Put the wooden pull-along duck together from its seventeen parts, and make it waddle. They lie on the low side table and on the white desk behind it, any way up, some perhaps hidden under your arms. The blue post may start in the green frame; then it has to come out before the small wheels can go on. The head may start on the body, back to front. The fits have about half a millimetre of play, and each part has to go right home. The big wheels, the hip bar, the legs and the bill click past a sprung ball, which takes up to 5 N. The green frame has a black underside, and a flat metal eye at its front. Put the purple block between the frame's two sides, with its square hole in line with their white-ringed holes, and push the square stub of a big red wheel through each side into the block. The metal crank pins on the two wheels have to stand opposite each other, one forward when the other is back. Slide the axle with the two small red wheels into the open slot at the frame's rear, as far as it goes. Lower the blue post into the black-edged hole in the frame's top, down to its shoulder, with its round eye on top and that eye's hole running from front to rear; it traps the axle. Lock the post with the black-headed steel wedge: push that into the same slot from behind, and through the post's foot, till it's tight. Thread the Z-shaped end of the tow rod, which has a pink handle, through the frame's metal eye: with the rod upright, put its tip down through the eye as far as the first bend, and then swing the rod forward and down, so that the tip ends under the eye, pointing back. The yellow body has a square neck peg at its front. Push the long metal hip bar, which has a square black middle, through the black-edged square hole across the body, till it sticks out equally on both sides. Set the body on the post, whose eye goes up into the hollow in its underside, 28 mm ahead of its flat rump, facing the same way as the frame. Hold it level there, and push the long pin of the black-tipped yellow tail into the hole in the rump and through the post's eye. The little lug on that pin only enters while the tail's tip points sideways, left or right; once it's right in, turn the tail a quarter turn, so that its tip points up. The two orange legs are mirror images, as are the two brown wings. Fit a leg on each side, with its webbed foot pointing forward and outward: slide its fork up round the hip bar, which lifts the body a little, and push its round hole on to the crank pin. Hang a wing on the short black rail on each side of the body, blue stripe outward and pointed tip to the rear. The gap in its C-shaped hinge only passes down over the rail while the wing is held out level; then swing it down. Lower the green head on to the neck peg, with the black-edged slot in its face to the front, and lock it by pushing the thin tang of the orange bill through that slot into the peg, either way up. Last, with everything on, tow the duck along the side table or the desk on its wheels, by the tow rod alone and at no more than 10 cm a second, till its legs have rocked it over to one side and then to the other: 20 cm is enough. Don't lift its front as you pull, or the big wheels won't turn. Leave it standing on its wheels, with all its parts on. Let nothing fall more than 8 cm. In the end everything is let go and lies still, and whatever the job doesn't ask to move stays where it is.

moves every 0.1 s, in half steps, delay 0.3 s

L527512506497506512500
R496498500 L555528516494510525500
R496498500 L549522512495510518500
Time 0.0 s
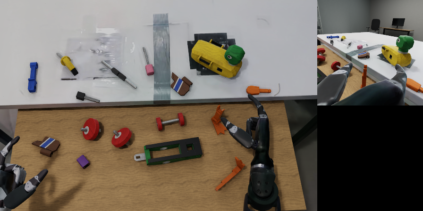C565 R554710341430507571571494570088e556708229 L434679299570456557434491574085e428710193

R496498500 L551520514495512516500
L560530517492512525500
L549520514495510516500
L549516514495510516500
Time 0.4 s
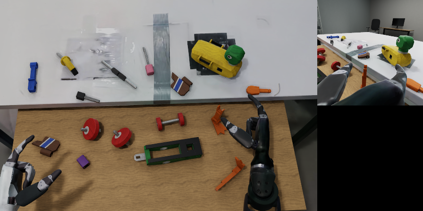C565 R554710341430507571571494570088e556708229 L441684301577468555439484577085e426710195

L560528517494512525500e482502531
L549518512495512516500e486502525
L549516514495510518495
L556526518494510527495
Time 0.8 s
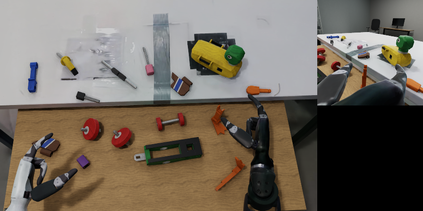C565 R554710341430507571571494570088e556708229 L449689303584484551446478581085e425710198

L551514512495510516500
L551514514495510516500
L560526517494512525500e527512542
L551516512495512516500e539514533
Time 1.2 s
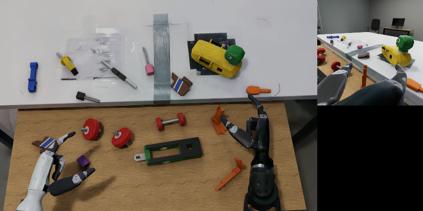C565 R554710341430507571571494570088e556708229 L459694306589499546455474586083e423711203

L553512516497508512500
L562526519494508521500
L553520514493510515500
L557514516495510514500
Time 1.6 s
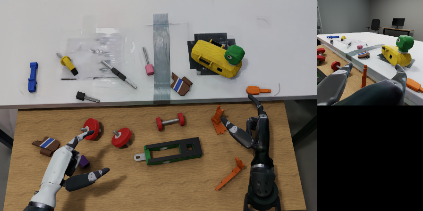C565 R554710341430507571571494570088e556708229 L466698308590515540465470589083e426713209

L564522519494510523500e569510541
L557512514495510512500
L563508515497510512500
L566522517494510523500e557502542
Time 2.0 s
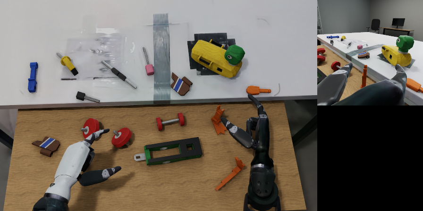C565 R554710341430507571571494570088e556708229 L474704310588532535475469592083e431714216

L559512511495510514500e560502529
L565508515497512512500
L569520517496512522500
L557514514495510514500e556496530
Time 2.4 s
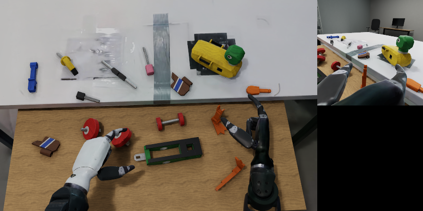C565 R554710341430507571571494570088e556708229 L483710313584546529484471594083e440715222

L557506512495510512500e568494525
L555512514495508514500
L561510513495510514500
L545502509499508508500e553490512
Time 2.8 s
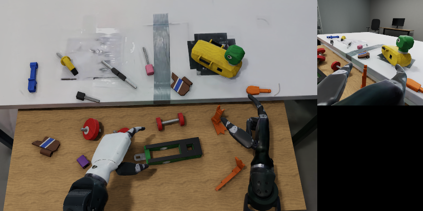C565 R554710341430507571571494570088e556708229 L492714315578559522494472596083e448715228

L537500507498506506500e560490503
L537504505496504504500
L538506503496506504500
L531500506498506506500
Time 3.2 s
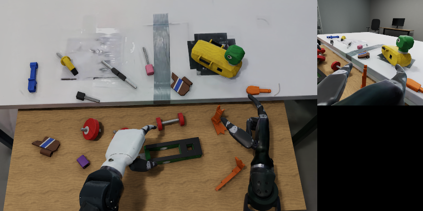C565 R554710341430507571571494570088e556708229 L499717317572567517501474597083e456713231

L528500504498506506500e533492506
L528500504500504504500e534490503
L530500502498504502500
L526500502498504504500
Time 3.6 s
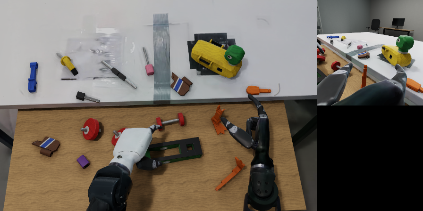C565 R554710341430507571571494570088e556708229 L502719318569571514504477597083e462712233

L520496504
L518494503
L512494501
L512494499
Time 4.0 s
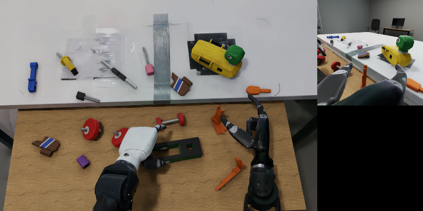C565 R554710341430507571571494570088e556708229 L505720319566574512506478597083e465711233

L510494499
L508496499
L504498502
hold
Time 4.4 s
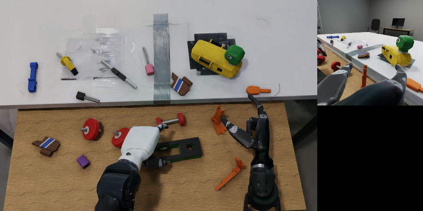C565 R554710341430507571571494570088e556708229 L506720319566574512507478597083e466711234

hold
hold
hold
L506510500
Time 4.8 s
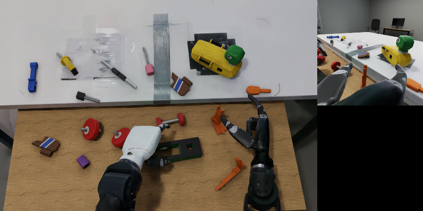C565 R554710341430507571571494570088e556708229 L507719319566574512508478597083e466711234

L510518501
L510522499
L508520499
L506518498
L506518498
L506518498
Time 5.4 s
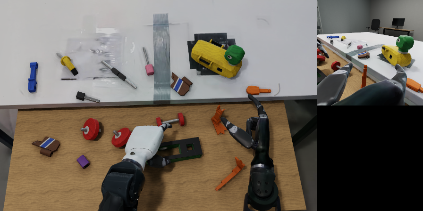C565 R554710341430507571571494570088e556708229 L508721320566574513507477597083e467711234

L506516498
L504510496
L502506498
L502502498
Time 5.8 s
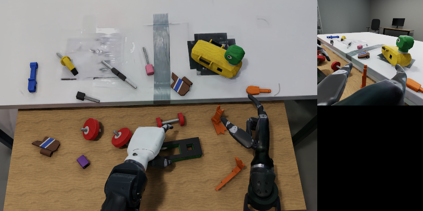C565 R554710341430507571571494570088e556708229 L509724320566574513507477597083e467711233

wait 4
L506512500
L510520499
L514524499
L510516497
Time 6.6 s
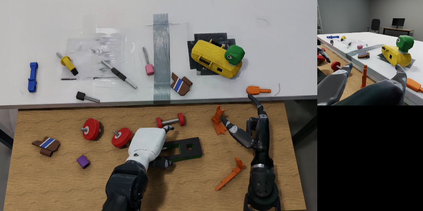C565 R554710341430507571571494570088e556708229 L510725320566574513507477597083e467711233

L508512499
L508512501
L510514501
L508510499
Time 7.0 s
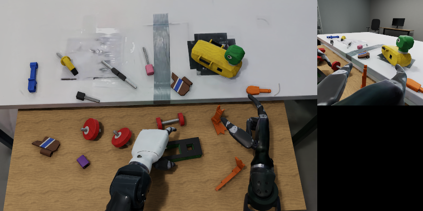C565 R554710341430507571571494570088e556708229 L512728320566574512507477597083e468711232

L508508501
L508506503
L508504501
L504500502
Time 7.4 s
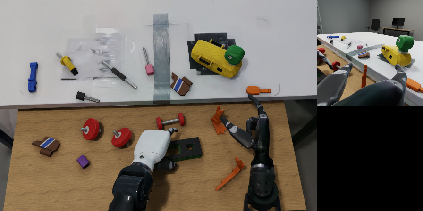C565 R554710341430507571571494570088e556708229 L513731321566574512507477597083e469711232

L500498502502500500460
L500500502502500500460
L500500502500500500460
L500498502500500500460
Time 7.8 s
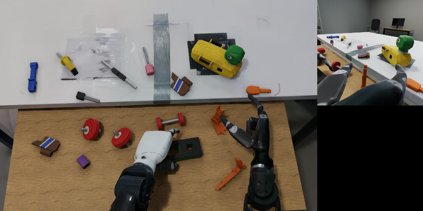C565 R554710341430507571571494570088e556708229 L514732320566574512507478597072e469710232

L500498502500500500460
L500500500500500500460
hold
hold
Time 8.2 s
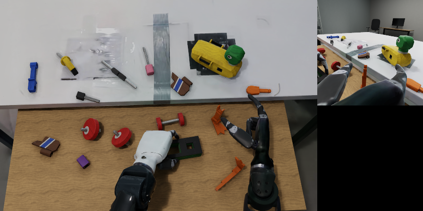C565 R554710341430507571571494570088e556708229 L514732321566574512507477597054e469710232

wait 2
L498476502500500498490
L496452502500498496490
L495444508497500482490
L497444514496500468490
L491454517493500464490
L491460517493500464490
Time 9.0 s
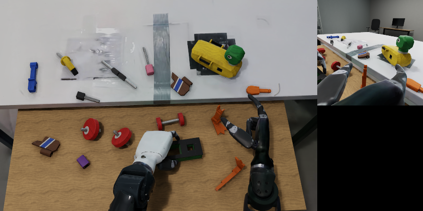C565 R554710341430507571571494570088e556708229 L514728319569572509508480598054e469710233

L491462517493502464490
L491464517493502464490
L491466517491500467490
L493464515491500467490
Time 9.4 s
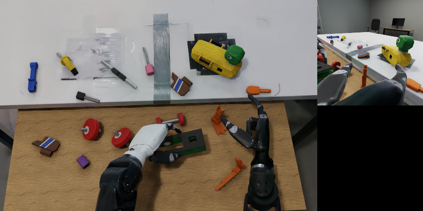C565 R554710341430507571571494570088e556708229 L515720321585552505504485599054e469710235

L497462514491502463490e483500519
L499462514493502462490e483500517
L491466517491500467490
L491468517491500465490
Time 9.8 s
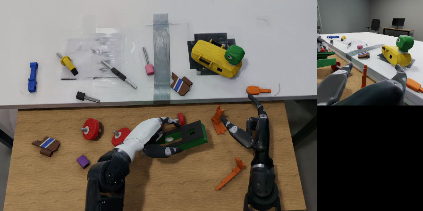C565 R554710341430507571571494570088e556708229 L515713323596528500502491600054e468709238

R501474486501492510492 L495466514491500465490
R502448470504482522492 L497468512491502467490
R506454473503486516500 L501476508494502478490e489500511
R496474472499488514495 L501474510494502476490e487500511
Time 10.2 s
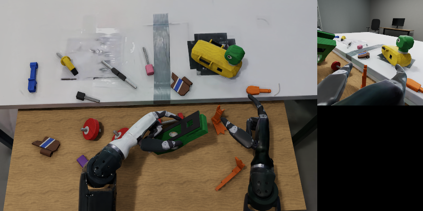C565 R554709341429506570570495571087e557708228 L514706325600503499502497600054e467709240

R469478468498482524494 L499470510494502468490
R451482460496478528492 L495470514491500465490
R445494458494478529495 L497468514489500465490
R439508459490480527495 L503464510489502465490e499496510
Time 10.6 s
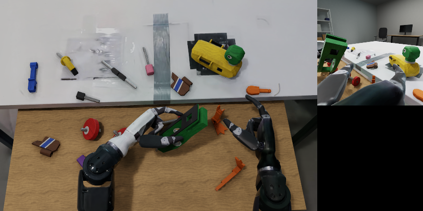C565 R552701336422495562562503578079e559708226 L515700326598482496504501600054e466709242

R437518459488480527500 L505462510491504463490e495498510
R452514470491486519500 L502480506494502478490
R454522473491490515500 L499486508495500482490
R448526472489488517500 L499478508494500478490
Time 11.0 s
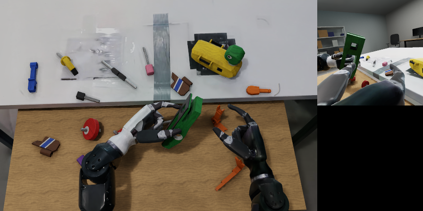C565 R542700329416482551548517586070e556709222 L514693328590456498506507600054e468708243

R442530470487486519500e496502476 L501476508494502476490e494500506
R463520483491492511500e511500485 L504482504497502484490e485502507
R471522486492496505500 L504496502
R477520490494496504500
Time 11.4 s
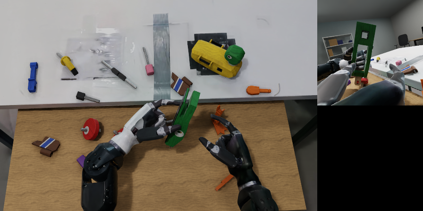C565 R532703324415474545538527588069e552710218 L513691329582443501508512599054e468708244

R473522488494496506500 L498498502
R475516490496496506500e510500493 L498496502e476506504
R479512492496498506500e516500495 L498496502e470506504
R483514493496496502500
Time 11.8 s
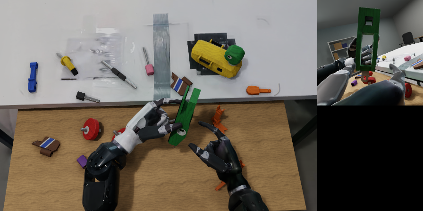C565 R527707322414472543534533588069e553710216 L514690329580440501509513599054e466708245

R488514495
R488510495498498502500
R488510495498498504500e514500497
R490510495e520498498 Le472504502
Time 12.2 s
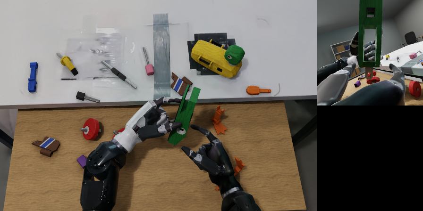C565 R522708320414470542530536588069e554710215 L514689330580440500509512599054e463709245

R492510497 Le474504502
R500504498 L500504498
hold
hold
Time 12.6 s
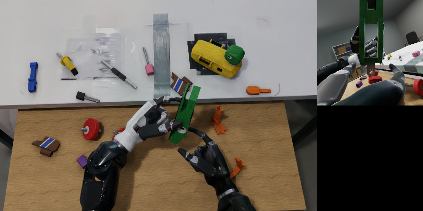C565 R520710319415468541528537588069e555710215 L514688330579439500509512599054e462709246

hold
R492496507
R485490511
R483488511
R481486512e517498517
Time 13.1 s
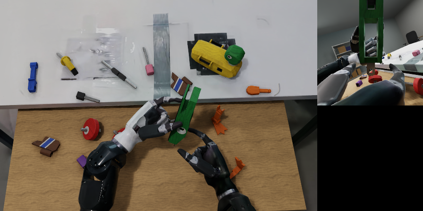C565 R520710319414469541529538588069e555710215 L514688330580440500509511599054e460709246

R483486511500498500500e523498518
R486490505
R492492507
R488494507
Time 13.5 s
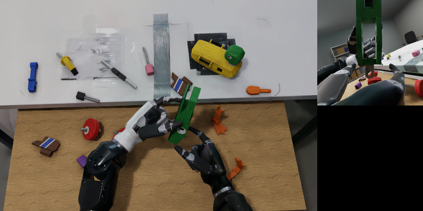C565 R517710321415469542529539587069e556710216 L514688330580440500509511599054e460709246

R487494507e519496515
R490494505e521496512
R494496500
R500498502502500498460
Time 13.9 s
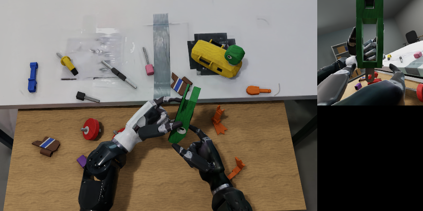C565 R516708322415469542529539588069e558709218 L514688330580440500509511599054e460709246

R502498502500500498460
R502498502500500500460
R502498502500500500460
R500498500500500500460
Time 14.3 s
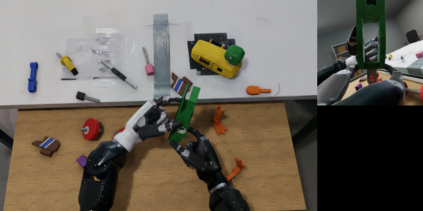C565 R514708322414469541528538588050e559709219 L514688330580440500508512599054e460709246

hold
hold
hold
hold
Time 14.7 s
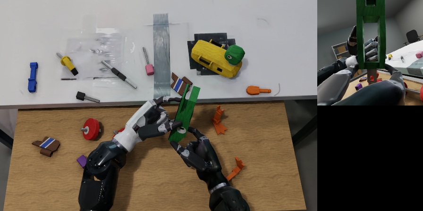C565 R514708322414470541528538588051e560709219 L514688330580440500508511599054e460709246

L500502500500500502515
L500502500500500502515
L500500500502500500512
L500502500500500500505
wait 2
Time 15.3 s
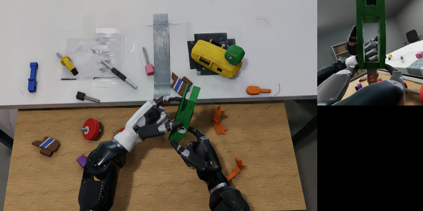C565 R514708322414470541528538588051e560709219 L514688330580440500509511599057e460709246

hold
L490508501
L482514501
L480516500
L484514499
L486512501e476504500
L486510501e474504500
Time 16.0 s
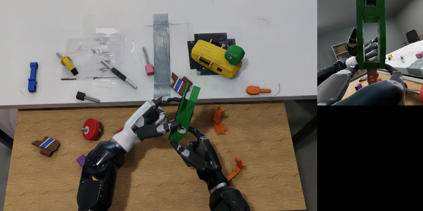C565 R514708322414470541528538588051e560709219 L513689330580440499509511599058e459709246

L484514501
L484514501
L486512501
L492508499
